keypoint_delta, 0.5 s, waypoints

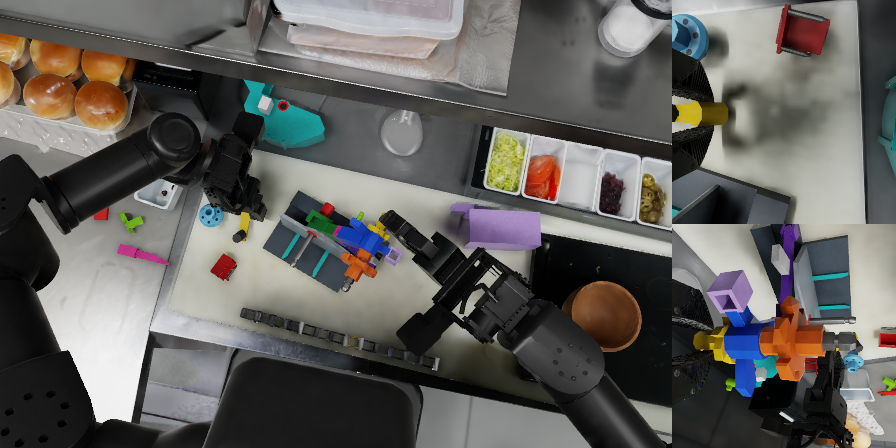R 87 879 220, -51 61 61, -55 -77 32, 19. L -180 1072 284, -1 100 -4, 96 0 -27, 23. Camera 1110, 0 97 24, 100 0 0

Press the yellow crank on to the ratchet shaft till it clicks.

R501500500491488506507511496 L500466499485500506512499498
